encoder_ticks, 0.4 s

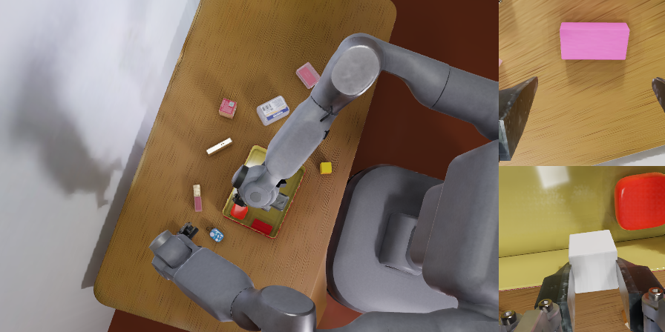R joints -150 -86 83 73 -5 6 -52, 518 40 77, 19 -2 -98, 13 99 0, 30. L joints -38 -77 130 -55 54 -35 -17, 648 230 81, 17 -9 -98, 46 89 0, 78. Camera 445 180 1448, 5 -16 -99, -95 -31 0
347,1072,2995,2884,1988,2117,1457,30,1620,1176,3523,1422,2658,1653,1853,78

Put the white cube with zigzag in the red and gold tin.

290,1073,3021,2854,1936,2120,1448,19,1620,1176,3523,1422,2658,1653,1853,78
